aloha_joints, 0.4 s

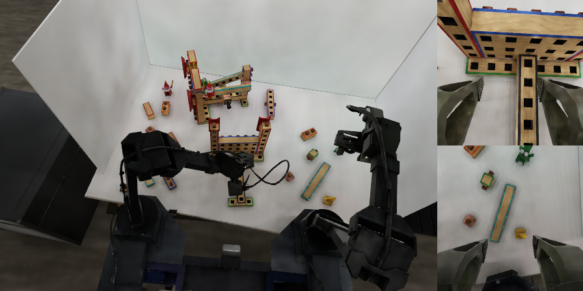R joints -21 -33 40 1 70 -4, 219 -362 266, 18 -7 -98, -30 -95 1, 55. L joints -65 13 37 59 41 58, 266 7 108, 61 4 -80, 13 -99 5, 61. Camera -197 31 996, 50 3 -87, 7 -100 1
[-1.138, 0.229, 0.649, 1.036, 0.708, 1.018, 0.90, -0.369, -0.575, 0.696, 0.019, 1.230, -0.075, 0.81]

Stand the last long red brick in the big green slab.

[-1.120, 0.278, 0.545, 0.875, 0.681, 1.205, 0.90, -0.369, -0.575, 0.696, 0.019, 1.230, -0.075, 0.82]
